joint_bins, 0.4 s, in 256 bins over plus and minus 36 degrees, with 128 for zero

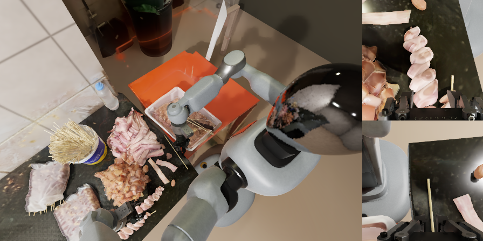R joints -167 -88 110 93 13 1 -68, 215 181 50, -40 24 -89, 12 97 20, 15. L joints 54 37 41 -109 -24 -31 42, 126 494 63, -8 -34 -94, -100 6 6, 49. Camera 54 314 1003, 32 -25 -92, -61 -79 0

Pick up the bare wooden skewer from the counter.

127 128 127 130 125 125 130 36 128 128 128 128 128 128 128 125
